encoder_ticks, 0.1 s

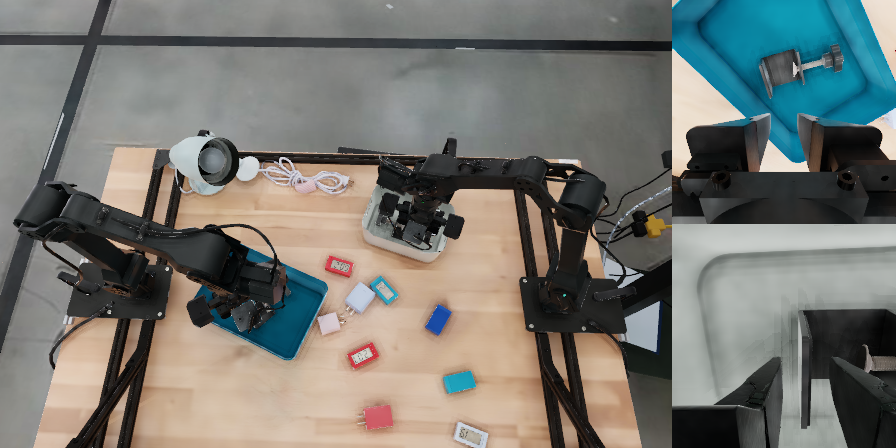R joints -27 111 71 -51 0 -98, 160 -162 41, -1 -1 -100, 34 94 -1, 25. L joints -11 85 65 -64 0 48, -58 193 142, -2 -9 -100, 49 -87 7, 24. Camera -302 10 1039, 42 2 -91, 3 -100 0
1744,3316,2855,1469,2049,932,25,1917,3016,2784,1324,2051,2597,24

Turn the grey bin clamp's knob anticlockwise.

1743,3317,2845,1481,2048,931,0,1942,2991,2830,1332,2047,2848,31
